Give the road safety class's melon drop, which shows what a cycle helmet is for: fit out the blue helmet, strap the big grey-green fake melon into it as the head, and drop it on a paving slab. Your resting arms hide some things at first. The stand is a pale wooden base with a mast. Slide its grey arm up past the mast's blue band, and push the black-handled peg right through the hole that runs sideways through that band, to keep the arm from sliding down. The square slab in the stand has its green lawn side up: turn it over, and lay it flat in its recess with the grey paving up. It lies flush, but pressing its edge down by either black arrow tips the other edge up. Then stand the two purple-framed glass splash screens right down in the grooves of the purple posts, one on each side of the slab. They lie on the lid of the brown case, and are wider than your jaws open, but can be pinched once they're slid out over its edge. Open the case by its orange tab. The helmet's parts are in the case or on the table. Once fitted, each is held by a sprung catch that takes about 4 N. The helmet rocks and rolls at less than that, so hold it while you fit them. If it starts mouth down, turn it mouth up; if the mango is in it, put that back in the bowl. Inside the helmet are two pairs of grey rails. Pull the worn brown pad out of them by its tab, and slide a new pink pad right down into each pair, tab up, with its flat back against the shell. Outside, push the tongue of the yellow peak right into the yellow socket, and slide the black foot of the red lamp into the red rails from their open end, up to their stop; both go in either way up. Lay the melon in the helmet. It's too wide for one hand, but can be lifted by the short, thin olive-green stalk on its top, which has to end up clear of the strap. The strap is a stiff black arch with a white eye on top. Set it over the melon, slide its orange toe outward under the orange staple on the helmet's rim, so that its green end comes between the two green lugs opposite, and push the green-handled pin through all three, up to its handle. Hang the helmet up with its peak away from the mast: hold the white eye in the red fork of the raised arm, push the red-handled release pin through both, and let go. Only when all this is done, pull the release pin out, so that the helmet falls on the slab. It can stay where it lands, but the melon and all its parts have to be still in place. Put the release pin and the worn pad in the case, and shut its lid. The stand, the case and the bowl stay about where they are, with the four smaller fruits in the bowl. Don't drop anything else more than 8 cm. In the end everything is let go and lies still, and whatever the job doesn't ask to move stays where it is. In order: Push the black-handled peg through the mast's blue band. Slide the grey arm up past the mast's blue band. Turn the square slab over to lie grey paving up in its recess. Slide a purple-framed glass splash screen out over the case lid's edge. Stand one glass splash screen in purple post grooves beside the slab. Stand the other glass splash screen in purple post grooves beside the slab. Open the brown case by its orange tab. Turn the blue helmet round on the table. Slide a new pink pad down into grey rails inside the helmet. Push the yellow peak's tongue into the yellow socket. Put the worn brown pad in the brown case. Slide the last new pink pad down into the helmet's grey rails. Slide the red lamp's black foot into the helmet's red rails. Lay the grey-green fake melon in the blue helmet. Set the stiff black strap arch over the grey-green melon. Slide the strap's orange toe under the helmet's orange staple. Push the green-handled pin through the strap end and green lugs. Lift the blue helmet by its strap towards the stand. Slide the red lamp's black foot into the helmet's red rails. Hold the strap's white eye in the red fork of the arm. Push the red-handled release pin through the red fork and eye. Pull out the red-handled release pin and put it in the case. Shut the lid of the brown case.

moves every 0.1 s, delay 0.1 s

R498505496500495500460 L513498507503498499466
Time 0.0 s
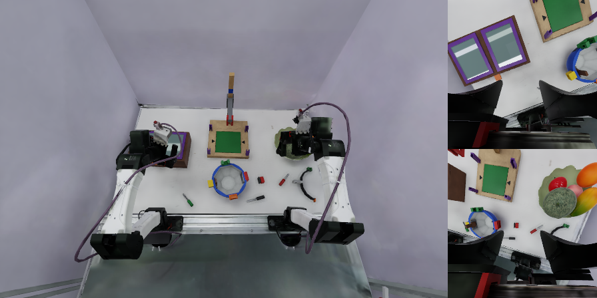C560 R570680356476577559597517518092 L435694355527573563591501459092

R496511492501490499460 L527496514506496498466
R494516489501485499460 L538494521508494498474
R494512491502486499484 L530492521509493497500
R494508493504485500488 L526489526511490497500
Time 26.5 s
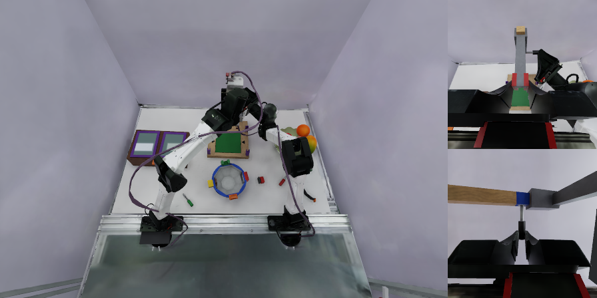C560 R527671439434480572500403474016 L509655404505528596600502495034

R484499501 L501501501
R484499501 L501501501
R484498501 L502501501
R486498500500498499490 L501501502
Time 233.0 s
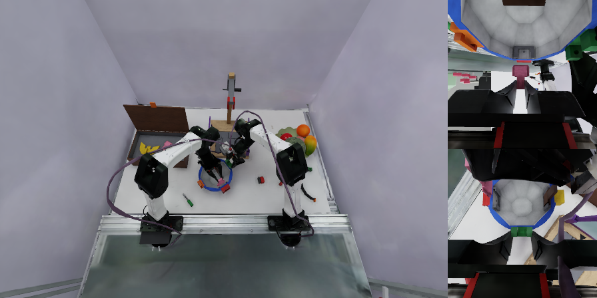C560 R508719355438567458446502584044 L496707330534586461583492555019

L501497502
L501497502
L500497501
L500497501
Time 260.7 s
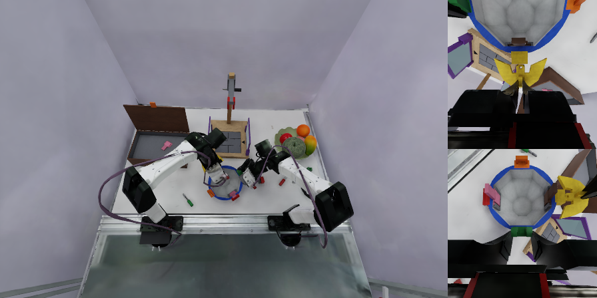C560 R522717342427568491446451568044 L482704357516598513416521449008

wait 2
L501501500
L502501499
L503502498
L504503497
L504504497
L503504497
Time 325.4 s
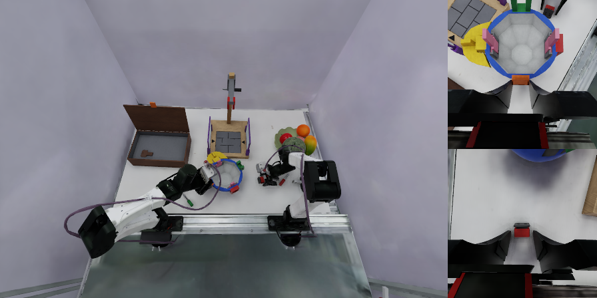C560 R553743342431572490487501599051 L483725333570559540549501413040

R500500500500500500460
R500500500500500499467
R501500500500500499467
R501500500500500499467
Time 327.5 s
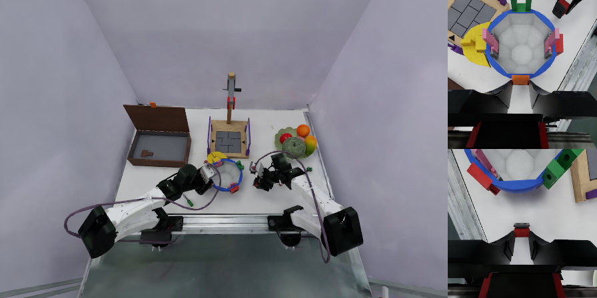C560 R542729332439577518534505594033 L483725333570559540549501413040

R491495508501537496490
R492495508501538496490
R492493509502538497490
R492493510503539497490
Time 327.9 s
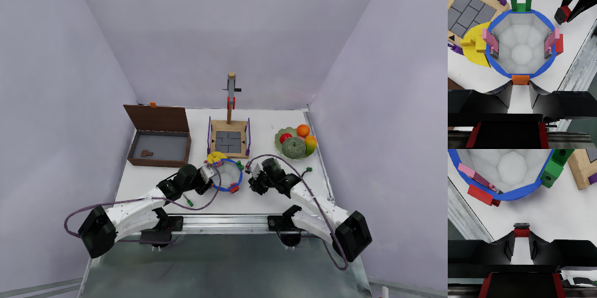C560 R538729329449581529557506582033 L483725333570559540549501413040

R491491511504539497490
R490488512505536498490
R490486514506532499490
R493485517507525501490
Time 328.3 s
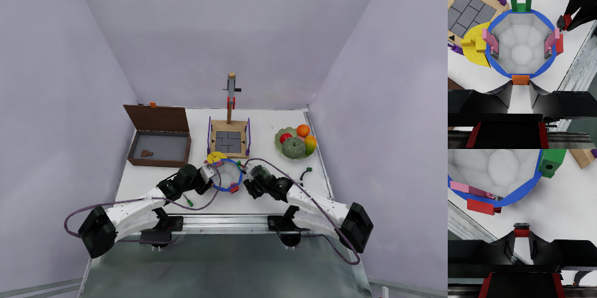C560 R534730325463585538576504564033 L483725333570559540549501413040

R493486515507519501490
R493487514507514501490
R491487512506510501490
R489487512507508501490
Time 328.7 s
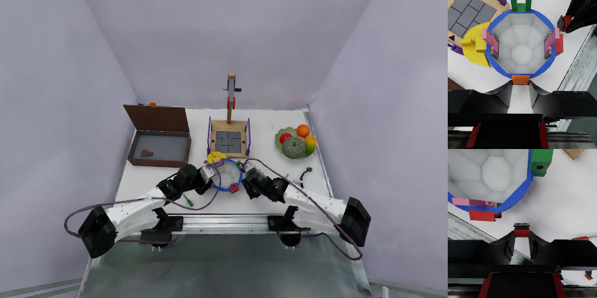C560 R532729325470585543585503553033 L483725333570559540549501413040

R489488511507506502490
R488488511507505502490
R491488512507505502490
R492488514507505502490
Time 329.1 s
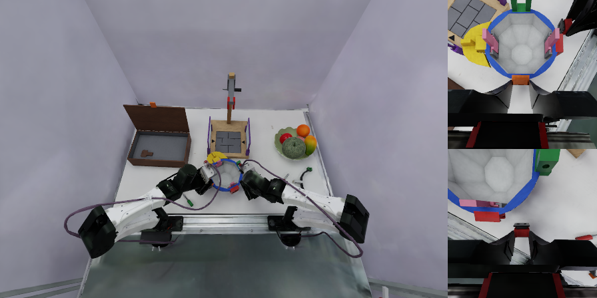C560 R530729324471585544586503551033 L483725333570559540549501413040

R493487515507504502490
R494487515507504502490
R494487515507503502490
R494487515507503501490
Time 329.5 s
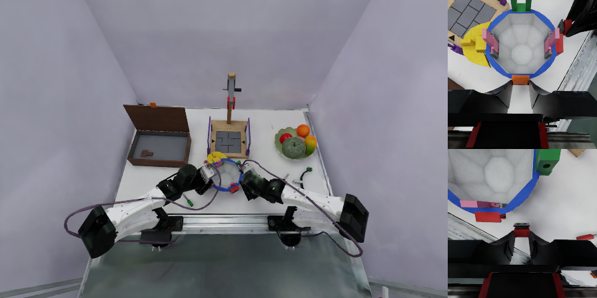C560 R530729324472585544587503550033 L483725333570559540549501413040

R494488513506503501490
R496493510505502501490
R498497505503501501490
R499499502
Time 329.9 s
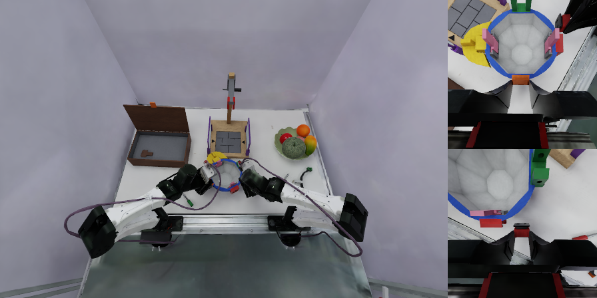C560 R529726327473583549588501548033 L483725333570559540549501413040

hold
hold
hold
hold
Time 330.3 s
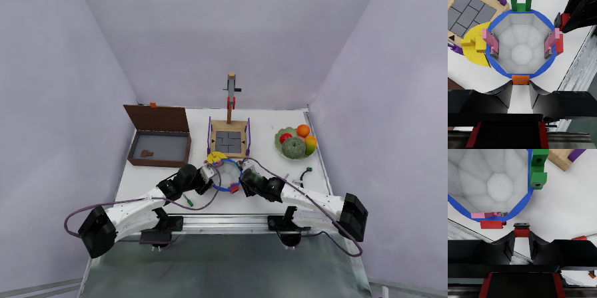C560 R529726328472582550588501547033 L483725333570559540549501413040

R500501499
R501502499
R501502498
R498502497
R496503496
R494504495500500499490
R493504495
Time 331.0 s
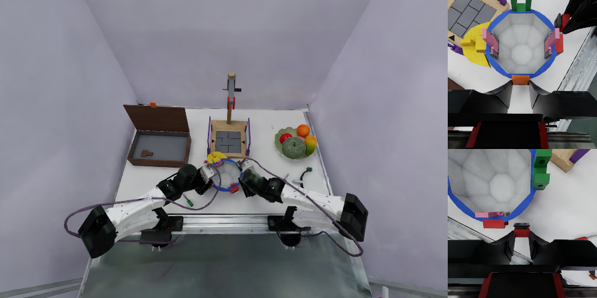C560 R527725327471581550587501549033 L483725333570559540549501413040

R495504498
R495503499501503499490
R494502500502503500490
R494501500
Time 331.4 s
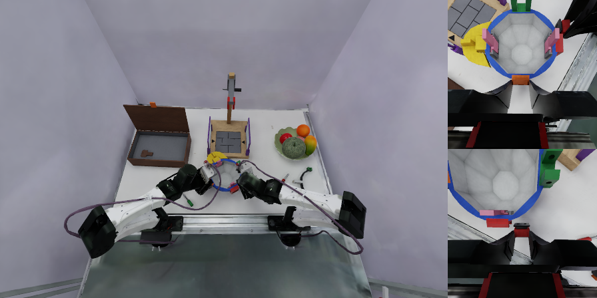C560 R525726325471582550587501549033 L483725333570559540549501413040

R496500502
R499500503
R500500503
R500501503
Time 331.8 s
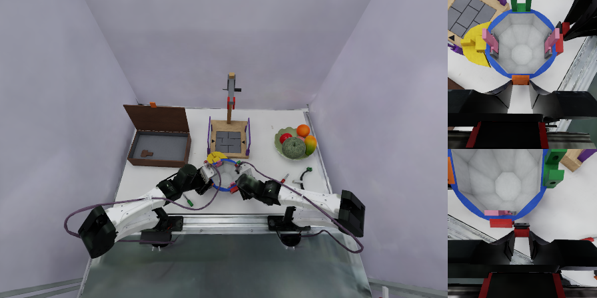C560 R524726325471581551587501549033 L483725333570559540549501413040

R500501503
R500500502
R500499502
R499498502
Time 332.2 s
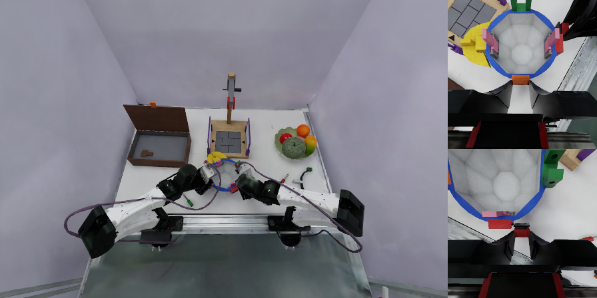C560 R525727325472581551588500548033 L483725333570559540549501413040

R499498501
R499498501
R499498501
R499498501
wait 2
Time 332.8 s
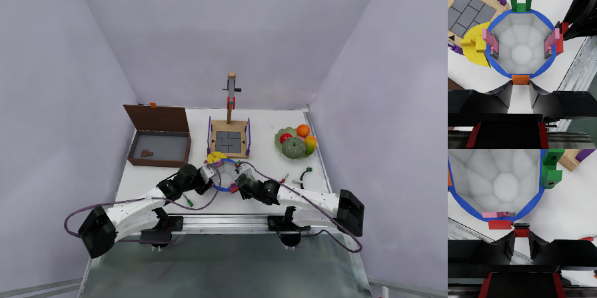C560 R524727325472581552588500547033 L483725333570559540549501413040

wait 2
R500500499
R499500498
R498500498
R497499497
R496500497
R496500496
R497501496
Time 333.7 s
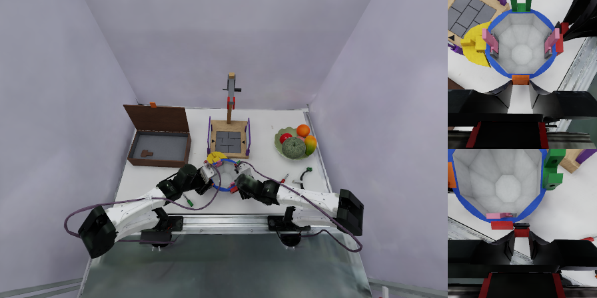C560 R523726326472580552588500547033 L483725333570559540549501413040

R496500494
R496500494
R496500495
R496500495
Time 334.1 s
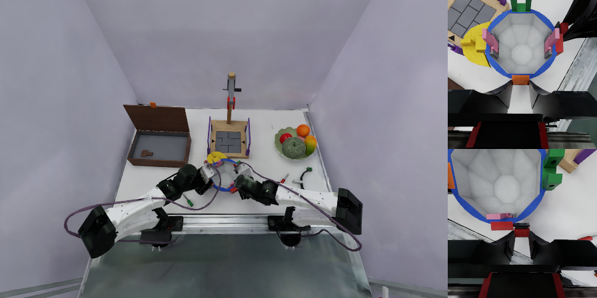C560 R523726326474580554589498546033 L483725333570559540549501413040

R496500495497499501490
R496501495497499501490
R496500495498498501490
R496500495498498502490
R496500495498498502490
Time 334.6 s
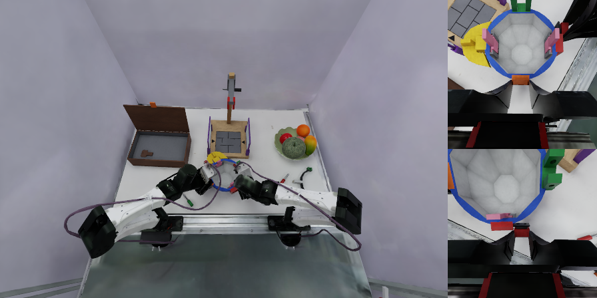C560 R523726325474581553589498546033 L483725333570559540548501413040

R497501495498498502490
R497500496
R497500497
R497500497
R497500497
R497500497
R497500497
R497500498
R498500498
R498500499
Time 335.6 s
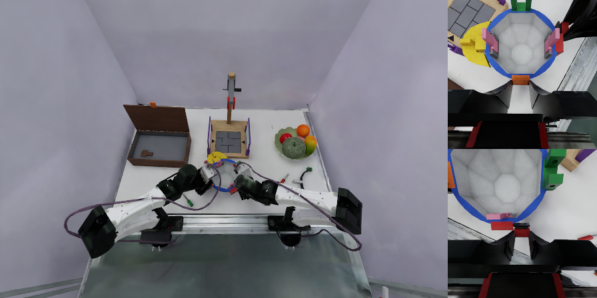C560 R523726325474581552589499546033 L483725333571559539548501412040

R498500499
R498501499 L501499502
L501499502
L500499502
R499500499500500500490 L500499502
R501500498 L500499503
R501500497500501499490 L501499502
R502499496 L501499502
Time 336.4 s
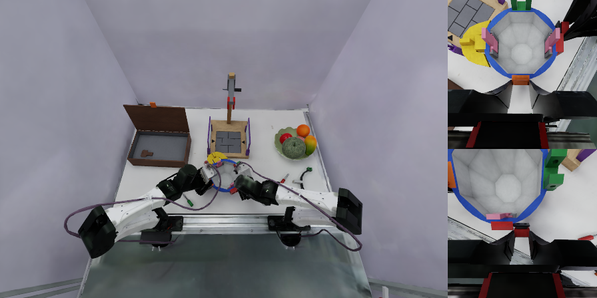C560 R523726324473581552588499547033 L483725332571559539547501412040

R502499496 L501498502
R501498496 L500498504
R500498497 L500498504
R499498498 L499498505501497500490
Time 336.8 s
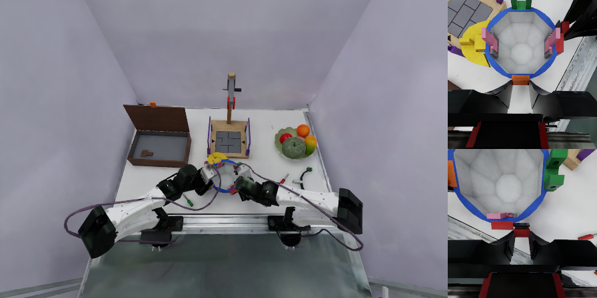C560 R523726323473581552588499547033 L484725332571559538547500411040

R498498498 L500498505501497499490
R497498499 L499498505501497500490
R496499499 L499498505501497500490
R494499499 L500498505501497500490
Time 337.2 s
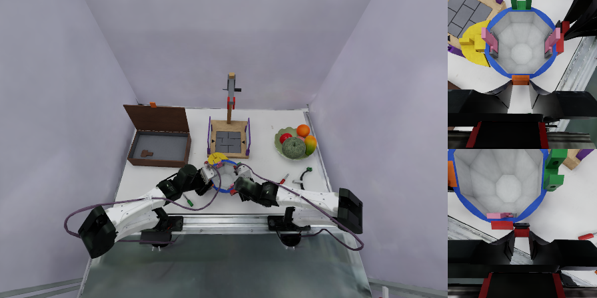C560 R523726323474581553589498546033 L484725332571559537546500411040

R494499499 L500498505502497500490
R495499499 L500498505502497499490
R495499500 L499498506501496499490
R495499500 L499498505501497499490
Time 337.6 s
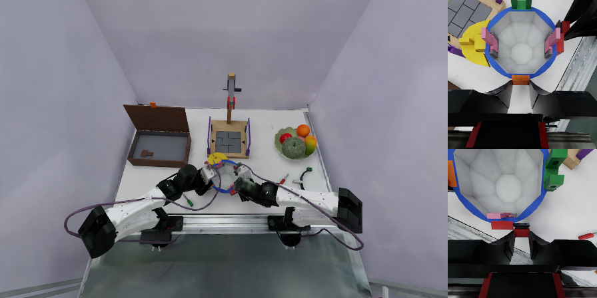C560 R523726323474581553589498546033 L484725332571559537546500411040

R495499500 L500498505501497499490
R495499500 L500498505501497499490
R495499499 L500498505501497499490
R495499500 L500498505501497499490
R498499500 L500498504501497499490
R501499501 L501498504
L500498504501497499490
R503500502499502499490 L500498505501497499490
R506500502 L500498505501497499490
R504500501 L500498505501497499490
R503499500 L500498505501497499490
R503500500 L500498505
R504500503501503498490 L500498505503499500490
R504500504501502498490 L500498505503499501490
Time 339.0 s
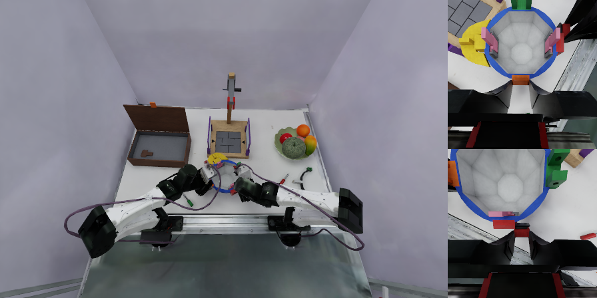C560 R523726322473581551589500546033 L484725331571559537548498412040

R505500504501502498490 L499498505503499501490
R505499504501502498490 L499498505503499501490
R504499504501502498490 L499498505503499501490
R504499503501502498490 L499498504503499501490
R504499503501502498490 L499498504503499501490
R504499504 L498498505503499501490
R503499504 L498498504
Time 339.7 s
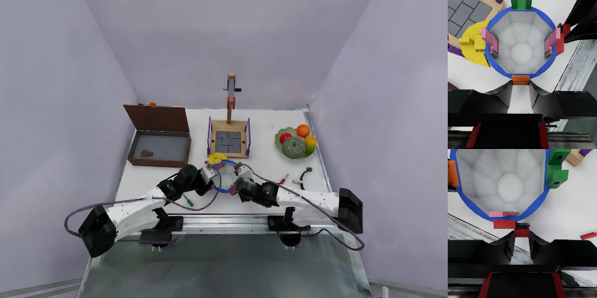C560 R523726322473582551589500546033 L484725332571559537548498412040

R503499503 L498498504
R502499503 L499498504
R502499502 L499498503
R503499502 L499498503
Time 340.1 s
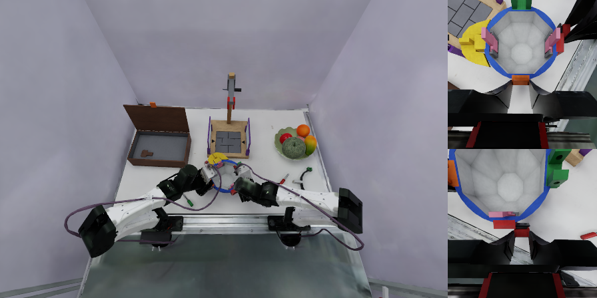C560 R523726322474582551589500545033 L484725332571559538548499412040

R502499501 L499499502
R502500501 L499499501
R502500501
hold
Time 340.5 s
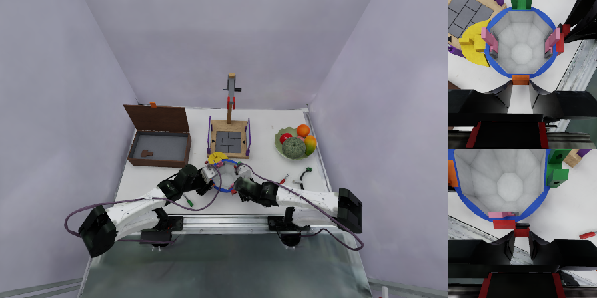C560 R523726323474581552589499545033 L484725332571559539548500412040

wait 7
R497501497
R493501495
R490501494501500499490
R486501491
R483501489
R480499489500498502490
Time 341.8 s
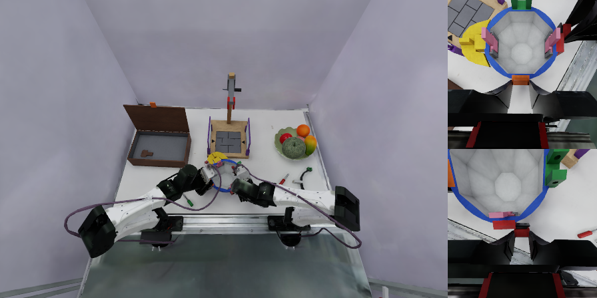C560 R523726323479581555590494544033 L484725332570560539548501412040

R477497489498498505490 L502497502501500498490
R473496488497497508490 L503496503501499497490
R470495487496496511490 L504494504501499496490
R468493487496495512490 L505493505502499496490
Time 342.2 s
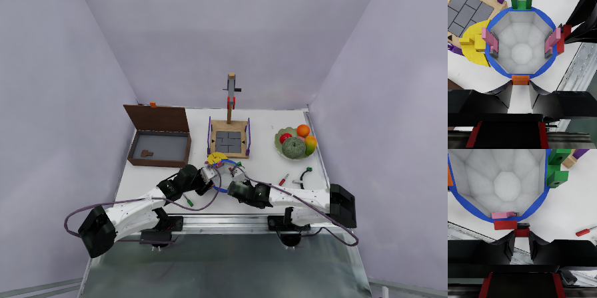C560 R522726322482581556590491543033 L483725332570560539547501412040

R466493487496495513490 L506491506502499495490
R464492487495495514490 L507490507503499495490
R464492487495495514490 L507489507503499494490
R466493488496496514490 L508489507503499494490
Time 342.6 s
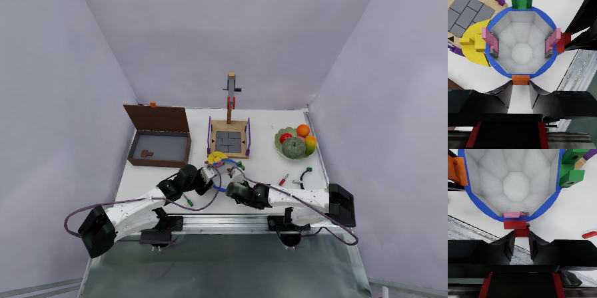C560 R518726320477581553589496545033 L484724333571559540548502412040

R469493490496496513490 L508489507503499494490
R469493490497496512490 L508489507503499494490
R475494492497497510490 L506491505502500495490
R480495493498498508490 L505493504502500496490
R485496494499498506490 L505495503501500496490
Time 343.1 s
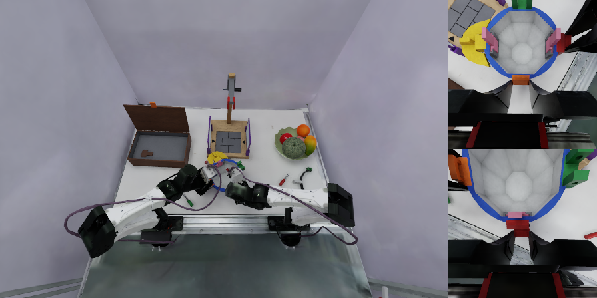C560 R517726320476581553589496546033 L484724333570559540548502412040

R485496494499498506490 L505495503501500496490
R488497495499499505490 L504496502500500497490
R491498495499499504490 L503498501
R494498496500499502490 L503499500499500498490
R496499497500500501490 L502500499
R498500497 L501501499499500499490
R498500497 L501501499
R498500497 L501501499
R497500497 L501501499
R498500497 L501501499
R498500497 L501501499
R498500497 L501501499
R498500497
R498500497
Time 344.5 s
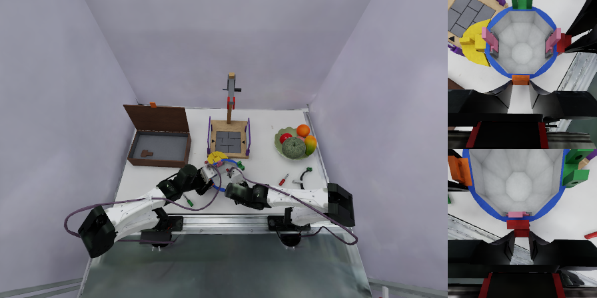C560 R517726320476581554589496545033 L484724333570559540548502412040

R498500498
R498500498
R498500498
R492498496499498503490 L502498501500500498490
R486496495498497505490 L504495503501500497490
R480495494498497508490 L505492504502500496490
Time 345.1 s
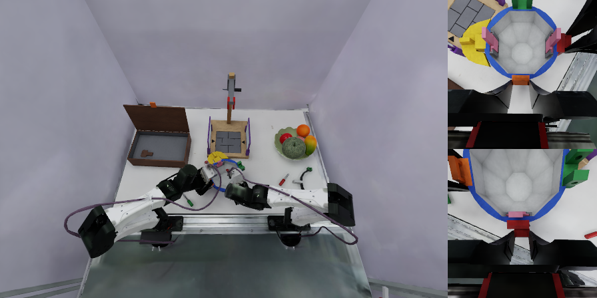C560 R517726320476581554589496545033 L484724333571559539548501412040

R475493493497496510490 L507489506503499495490
R470491492496495512490 L508486508504499494490
R467490491496495514490 L509483510505499493490
R462488490495494516490 L511481512507499492490
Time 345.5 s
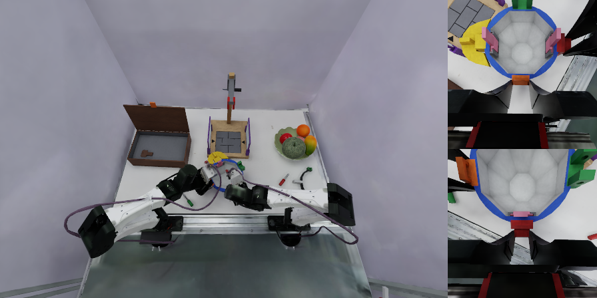C560 R515726319474581553589498546033 L484724332571559539548501412040

R456487488494493518490 L512478513507499491490
R457487489494494518490 L512478513507499491490
R457487489495494518490 L512478513507499491490
R466489492496495514490 L510482510506499493490
R474491494497496511490 L508486508505499494490
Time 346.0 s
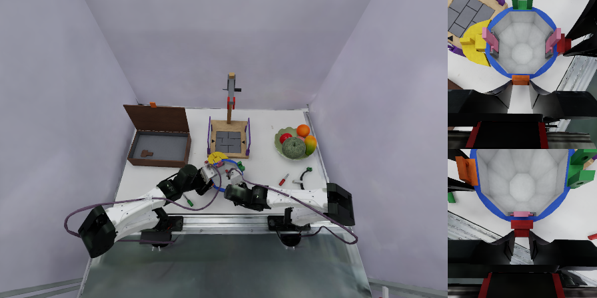C560 R515726319475581553589498546033 L484724332571559539548501412040

R479493496498497508490 L506489507504500495490
R480493496498497508490 L506489506504500495490
R484495497499498506490 L505491505503500496490
R487496498499498505490 L504493504502500497490
R490497499500499503490 L503495503502500497490
R493497500 L503496502501500498490
R495499501500500501490 L502498501
R498500502501500500490 L501499501501500499490
R501500502501500499490 L500501500500501500490
R501500502
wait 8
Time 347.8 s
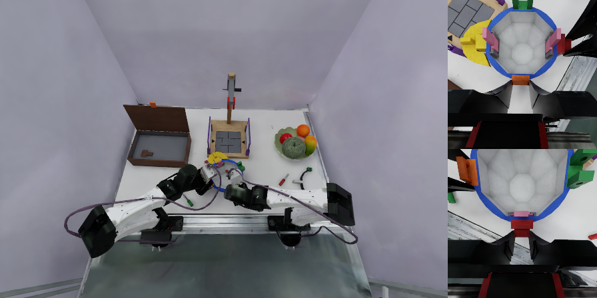C560 R515726319475581553589498545033 L484725332571559539548500412040

R500501501500500499515
R500501501500500499515
R500501501500500499514
R502501502 L503500495
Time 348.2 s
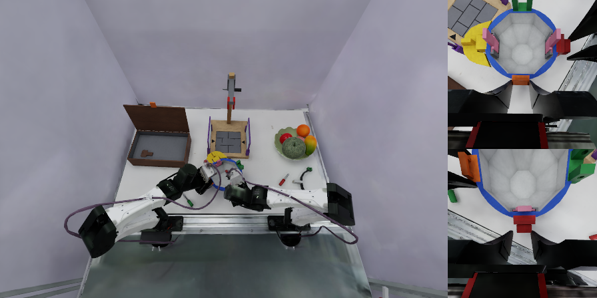C560 R514725318474581553589499546047 L483724335569559542551502414040

R504502503 L505501489498505499490
R503502503 L506502488497506499490
R503501503 L505502489497505499490
R503501503 L504502490497505499490
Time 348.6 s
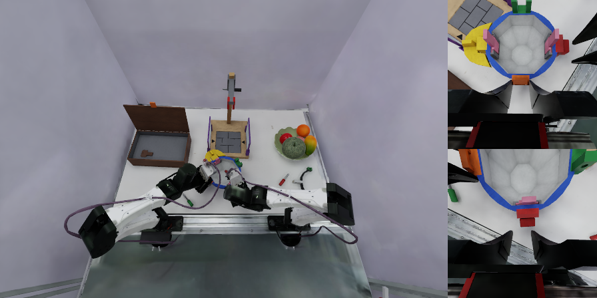C560 R514726318474581552589499546047 L482724336568558545553503415040

R503500503 L504502490497504499490
R504490500 L504502490497504499490
R505481496 L504502491497504499490
R506472494 L502502492497503500490
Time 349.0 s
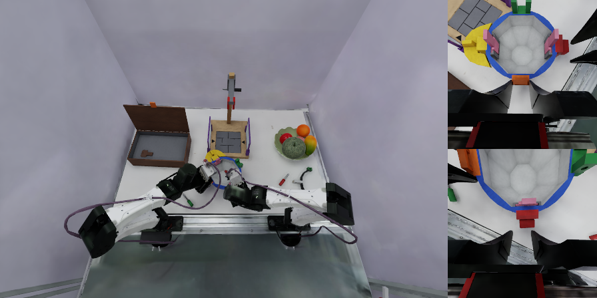C560 R515725318475581552589498546047 L483724335569558543551503414040

R506466492 L500503495
R519472503502505499507 L499503496
R531480514503509497507 L498503497
R542487525503513496506 L498503498
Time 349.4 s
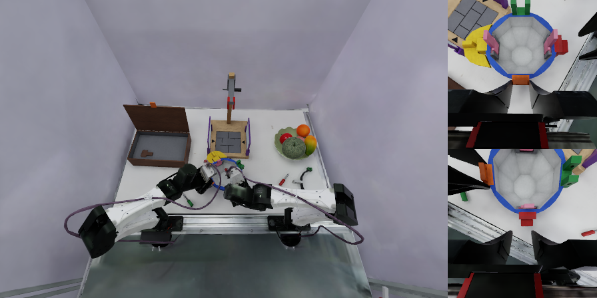C560 R516716317474581553588498547054 L484724334571558541549502413040

R536491522503511496500 L498503499
R536492523503510496500 L498503499
R537493523504509495500 L498503499
R542492527504510495500 L498503499
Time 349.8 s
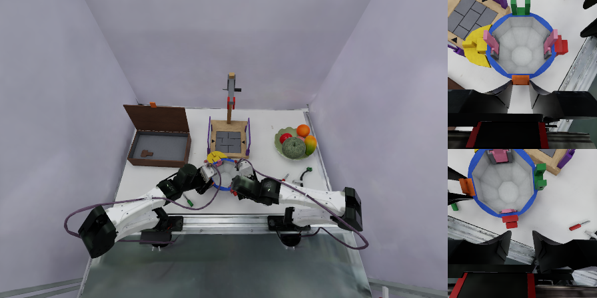C560 R524713324481580557593496536054 L484724334571558541549502413040

R535494521503508495500 L498503499
R535495520503507495500 L498503499
R536497521502507494500 L498503499
R542495526503509494500 L498503499
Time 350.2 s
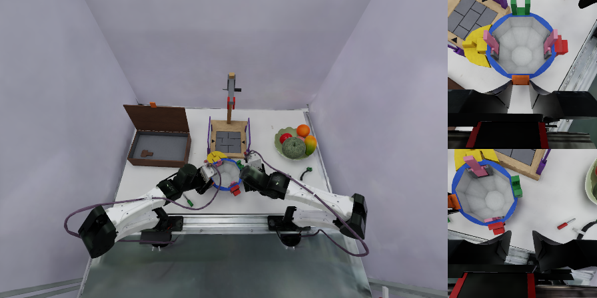C560 R533709332488578562596493527054 L484724334571558541549502413040

R534496519502507495500 L498503499
R531496517502506495500 L498503499
R531496518501506495500 L498502499
R537494524502508496500 L498502499
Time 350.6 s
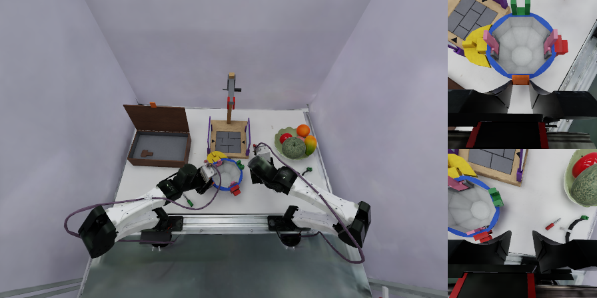C560 R544707339498576565598489516054 L484724334571558541549502413040

R529493519502506498500 L498503499
R524490520503504499500 L498502499
R522488523504504500500 L498502499
R526485529505506500500 L498502499
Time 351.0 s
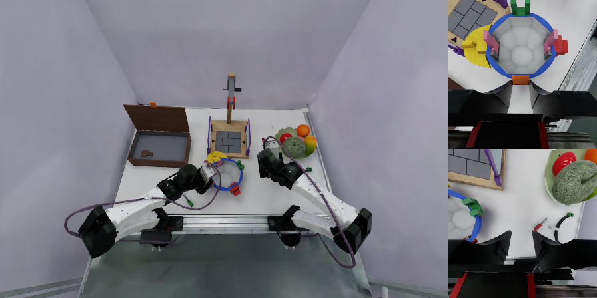C560 R555706345509576565598483506054 L484724334571558541549501413040

R520486525505505501500
R518487526505504501500
R520488528504505501500
R527486533505507500500
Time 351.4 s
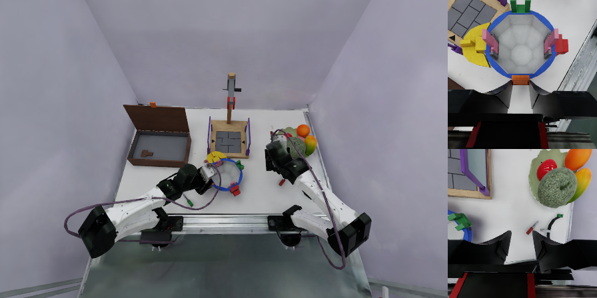C560 R564703352516574566598481497054 L484724333570559540549501413040

R520487528505505501500
R518486528506504500500
R520486529506504500500
R526484533507507500500
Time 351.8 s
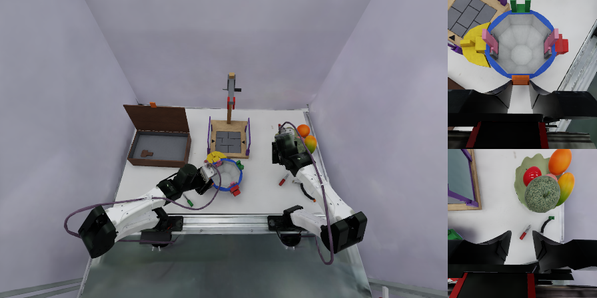C560 R573701359524572565597479488054 L484724333570559540549501413040

R521486528506505501500
R517487526506504501500
R513488523506503501500
R513488522506503501500
